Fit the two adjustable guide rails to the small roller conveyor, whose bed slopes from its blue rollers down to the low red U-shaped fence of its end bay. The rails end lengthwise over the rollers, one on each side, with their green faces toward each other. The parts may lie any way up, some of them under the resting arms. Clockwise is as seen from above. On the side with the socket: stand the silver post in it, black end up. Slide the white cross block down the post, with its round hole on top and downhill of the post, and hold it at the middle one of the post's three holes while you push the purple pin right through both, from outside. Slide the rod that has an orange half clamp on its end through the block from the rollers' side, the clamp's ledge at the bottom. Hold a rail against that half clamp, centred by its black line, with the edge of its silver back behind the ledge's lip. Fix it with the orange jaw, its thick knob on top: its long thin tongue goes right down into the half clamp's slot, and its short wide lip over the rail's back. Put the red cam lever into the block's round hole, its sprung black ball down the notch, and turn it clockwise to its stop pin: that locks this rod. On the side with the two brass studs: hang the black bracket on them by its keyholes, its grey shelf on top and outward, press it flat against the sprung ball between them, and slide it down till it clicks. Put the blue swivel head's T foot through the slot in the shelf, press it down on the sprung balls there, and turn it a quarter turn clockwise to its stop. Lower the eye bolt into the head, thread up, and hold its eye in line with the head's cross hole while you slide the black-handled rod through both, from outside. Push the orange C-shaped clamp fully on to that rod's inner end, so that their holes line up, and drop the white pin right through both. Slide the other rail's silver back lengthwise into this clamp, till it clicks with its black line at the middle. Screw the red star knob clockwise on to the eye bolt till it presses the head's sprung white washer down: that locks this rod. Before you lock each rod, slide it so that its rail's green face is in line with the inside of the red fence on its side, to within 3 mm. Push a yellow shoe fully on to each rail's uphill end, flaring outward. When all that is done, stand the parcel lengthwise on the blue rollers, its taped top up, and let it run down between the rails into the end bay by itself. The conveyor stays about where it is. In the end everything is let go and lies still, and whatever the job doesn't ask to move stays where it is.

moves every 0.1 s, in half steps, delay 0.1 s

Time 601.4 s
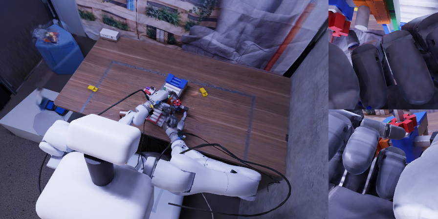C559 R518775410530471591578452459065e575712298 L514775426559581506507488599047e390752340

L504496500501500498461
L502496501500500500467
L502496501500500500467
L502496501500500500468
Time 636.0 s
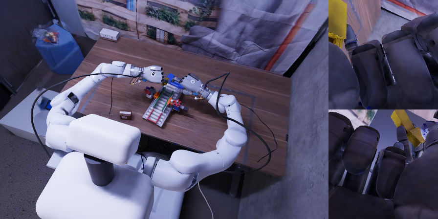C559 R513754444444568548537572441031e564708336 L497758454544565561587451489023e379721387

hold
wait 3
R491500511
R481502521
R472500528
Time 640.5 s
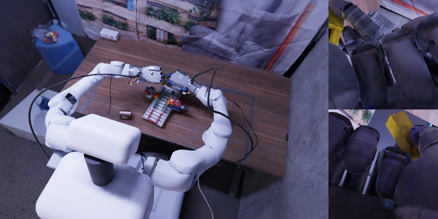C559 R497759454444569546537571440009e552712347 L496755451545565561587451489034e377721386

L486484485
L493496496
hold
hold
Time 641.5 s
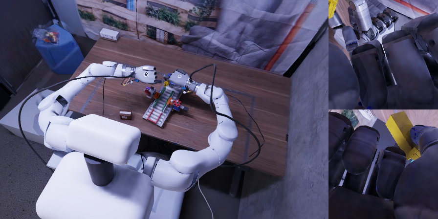C559 R501763455460579546549561438009e557710343 L488747445545566561586450491034e367719381

R515502506502502480494 L486460488496486495511
R519510506500502475494 L498442487489480491511
R518508505499502477494 L502440488492482491505
R518508508501502473494 L502444488492478491507
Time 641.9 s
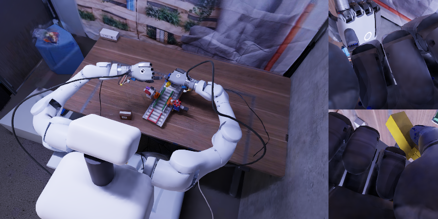C559 R504764456474585547558552437009e561707341 L486737442541567562584446504044e361719376

R523514508501504466494 L505442482486474488507
R525514509500504463494 L507446479486472485507
R523512508500502463494 L507458479486472485505
R523514508500502463494 L509472475484472484506
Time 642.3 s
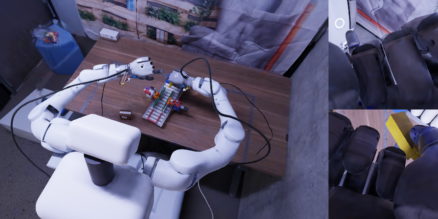C559 R509768458496588547567537435009e563705341 L486726440534569563576440524052e359722370

R523514508499504465494 L511478476484470484505
R521512507500504468494 L512490475484470484506
R517510507501502470494 L513496473483472481500
R515510506500502472494 L514508471482474483506
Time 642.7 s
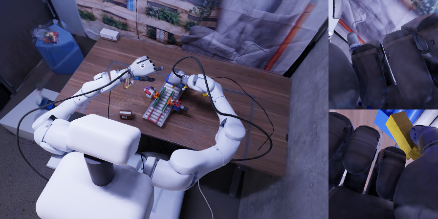C559 R514771460519587546572520433009e563702342 L487722437527573563562437546059e362731362

R515512506499502474494 L514516471482472483500
R515512506500502472494 L516528472482472483500
R515514506500502472494 L518540469480474482500
R505526499501500482494 L517560470480476482500
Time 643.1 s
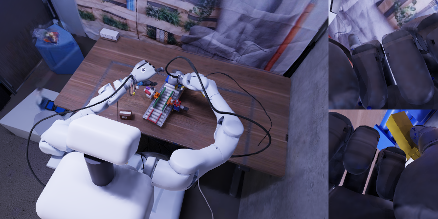C559 R517774461536582545573505432009e561701344 L488726434522576561543436564063e370742352

R498536492501500489494 L516574472482476483500
R498536487499500495494 L513564477485484489500
R497522489 L514566480486488492500e524518454
R501506498 L509566489492486491500
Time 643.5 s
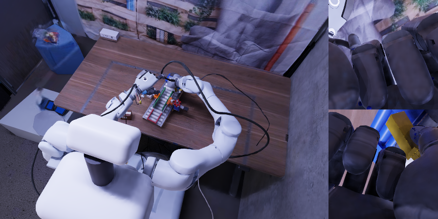C559 R517779460542579545573500432009e560703345 L490736430520580557529440574063e377749340

L509576484491486492500
L509580484488486493500
L508578486489486491500
L508576486491488492500
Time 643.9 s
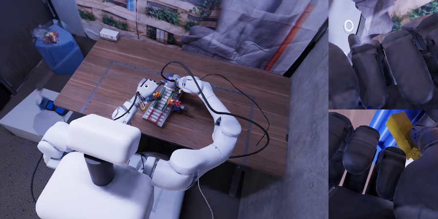C559 R517780459541579545573500432009e560703345 L491751429519582554516443580063e382751330

L515576486491490495500
L518568489493492496500
L518558489496494495500
L514544492498494496500
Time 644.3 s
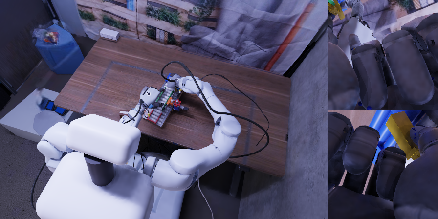C559 R517780459542579545573500432009e560703345 L493763427518584552509446584063e387753324

L517534491
L520524493
L516518496
L514512499
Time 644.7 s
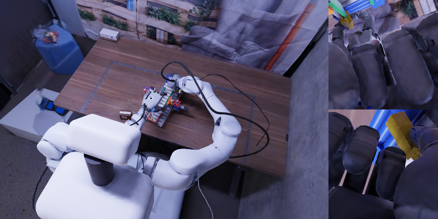C559 R517780459542579545573500432009e560703345 L496771426518584551506447585064e391753322

L513508498
L513508498
L513508498
L512508500
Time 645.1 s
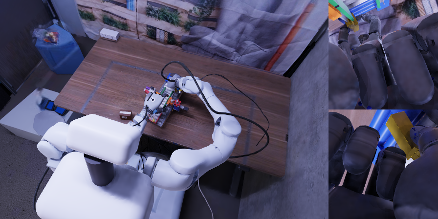C559 R517780459542579545573500432009e560703345 L498773425518584551506447585064e393754321

L507504499
L504500500
hold
L502496501
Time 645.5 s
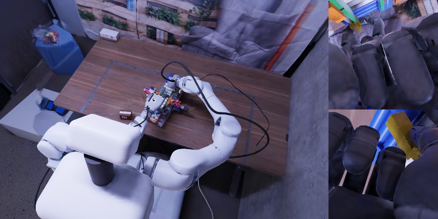C559 R517780459542579545573500432009e560703345 L499775425518584551506447585064e394754321

L502496501
L502496501
L502496501
L502496501
L502496501
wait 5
R498502496
R498504492498500503494
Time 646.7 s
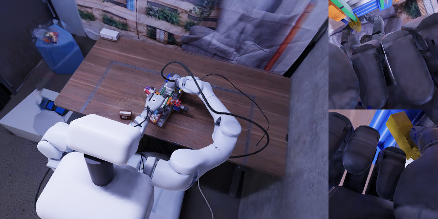C559 R517780459542579545573500432009e560703345 L499774425518584551506447584064e394754321

R498502492
R499500495
R498498496
R496500495
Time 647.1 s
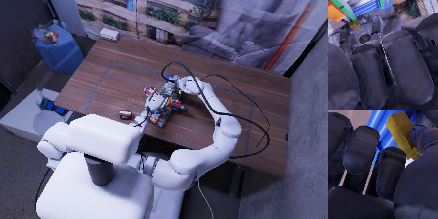C559 R517780458541580544573500432009e560703344 L499775425518584551506447584064e394754321

R496500495
R496498495
R496498495
R496498495
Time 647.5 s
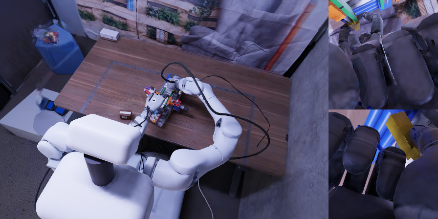C559 R517781458541580544573500432009e561704344 L499775425518584551506447584064e394754321

R497500494
R497500494
R496500495
R496500495
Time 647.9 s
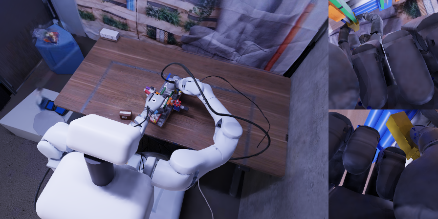C559 R517780457541580544573500432009e561704343 L499775425518584551506447584064e394754321

R495500497
R497502498
R498502496
R498500496
R497500498
R497500498
R497500498
R497500498
R497500498
R498500496
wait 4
R497502494502498504494
R494502490503496506494
R495504488
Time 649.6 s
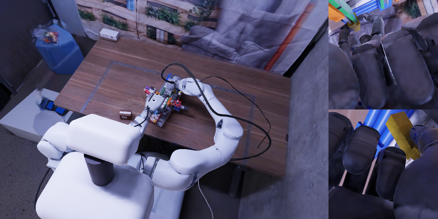C559 R515780456539580545574503433009e562704342 L499775425518584551506447584064e394754321

R495502488
R494502490
R496502491
R497504494
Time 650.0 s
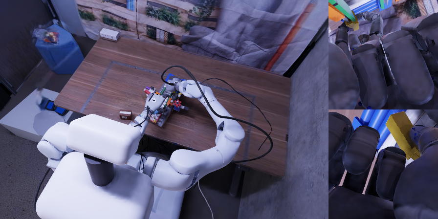C559 R514780454537580546574504433009e563705340 L499775425518584551506447584064e394754321

R499504495
R499504497
hold
hold
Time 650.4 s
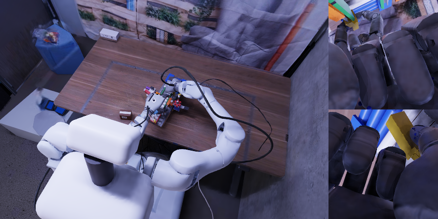C559 R514781453537580546574504433009e563705340 L499775425518584551506447584064e394754321

hold
R503502499500502500517
R500500500500502500517
R500500500500500500511
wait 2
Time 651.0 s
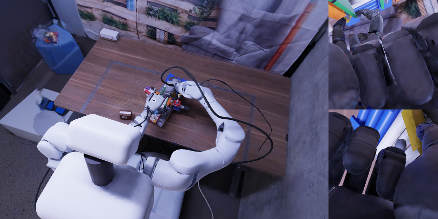C559 R514781453538581546574504433020e563705339 L499775425518584551506447584064e394754321

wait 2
R501494503
R502490501
R502482501
R499476502
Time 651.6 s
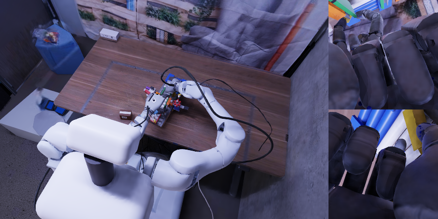C559 R514780453538581546574503433020e564705339 L499775425518584551506447584064e394754321

R498468503
R499464502
R501474503
R501486503
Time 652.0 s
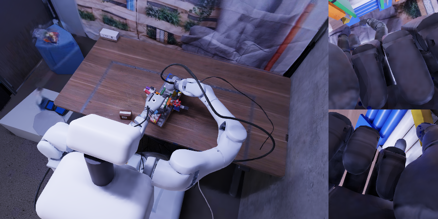C559 R514775453537581546574504433020e564703339 L499775425518584551506447584064e394754321

hold
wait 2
R500504500499506502500
R502508501498512503500
R503516499499518506500
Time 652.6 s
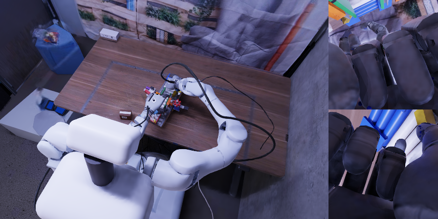C559 R515775453539581544572504431020e565703339 L499775425518584551506447584064e394754321

R498518499499518506500
R498518496497516505500
R497516498497514505500
R498514499499514506500
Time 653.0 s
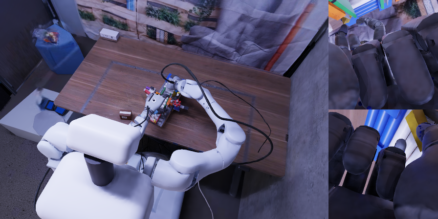C559 R515778453541583539564505423020e564706338 L499775425518584551506447584064e394754321

R498512499499510506500
R497510498498508503500
R500510500498510503500
R498506499499508502500
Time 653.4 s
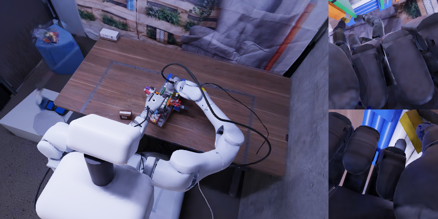C559 R516780453541584535558506419020e563708338 L499775425518584551506447584064e394754321

R498504499
R496500500
hold
hold
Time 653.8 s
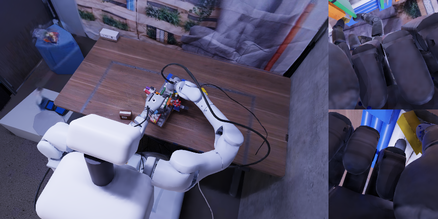C559 R516781453542585533555506417020e563709337 L499775425518584551506447584064e394754321

R499506502
R498512503501502498500
R499516502
R498518499501504498500
R500516500
R498514499
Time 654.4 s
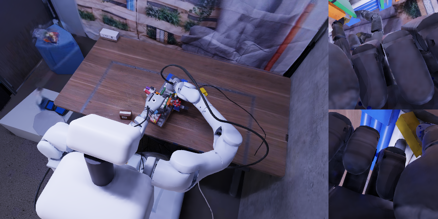C559 R516782454543584533553506416020e562710338 L499775425518584551506447584064e394754321

R498510499
R501506498
R500504500498500499479
R500502500498500499479
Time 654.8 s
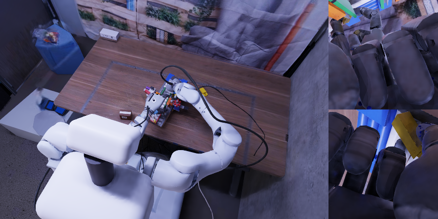C559 R516784454543584533553506415015e561711338 L499774425518584551506447584064e394754321

R500502500500500500493
R500502500500500500493
R500502500500500500493
R500500500
R502498501
R502494504
R505492507
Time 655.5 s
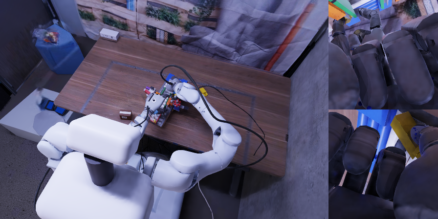C559 R515784454543584533553506415010e561711338 L499774425518584551506447584064e394754321

R502488513500490496493
R497486514501478494493
R496486516501472494493
R498488512501472494493
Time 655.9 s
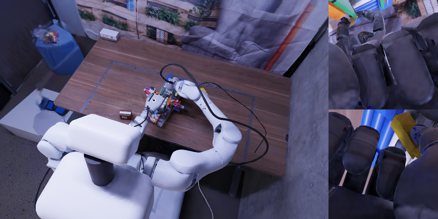C559 R515782455542583537562504421010e561708340 L499774425518584551506447584064e394754321

R498488508501474494493
R496490507499476493493
R497492505499480495493
R495492504500484496493
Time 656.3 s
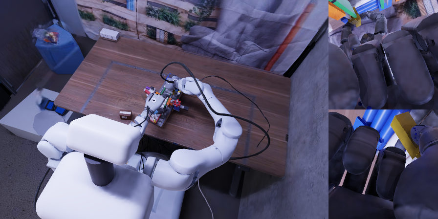C559 R514780456538582544574502433010e561704343 L499774425518584551506447584064e394754321

R501496503501492498493
hold
hold
hold
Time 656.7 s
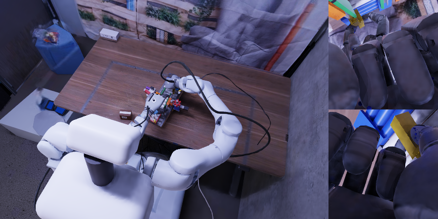C559 R513779457535581547578501438010e561702344 L499774425518584551506447584064e394754321

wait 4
R499500497503502502493
R498500496508504507493
R499502495507504508493
R498504492507504508493
R498500496504502505493
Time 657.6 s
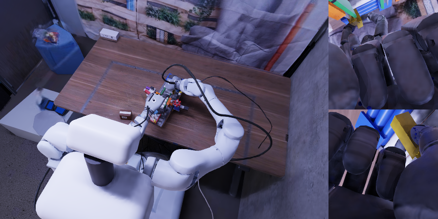C559 R513779457534580549577507436010e562704342 L499774425518584551506447584064e394754321

R498502496
hold
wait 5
L489484503503508499500
L477470503507516499500
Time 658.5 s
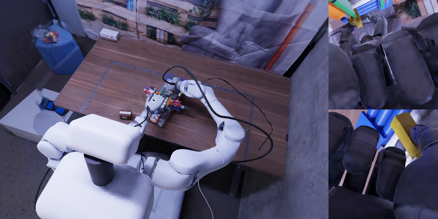C559 R513779456533580550576509436010e563705340 L499774425519584551507447584064e393753322

L460468509513522501500
L453478510515526502500
L447496511517528503500
L451510513515526502500
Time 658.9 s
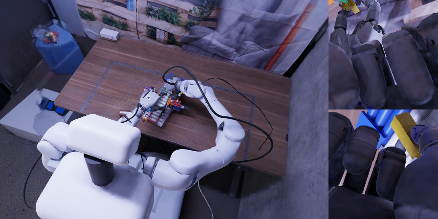C559 R513779456533580550576509436010e563705340 L494768426530579554519440578064e379750327

L462516510510518503500
L472522509507510504500
L483520502506510501500
L485524503503508502500
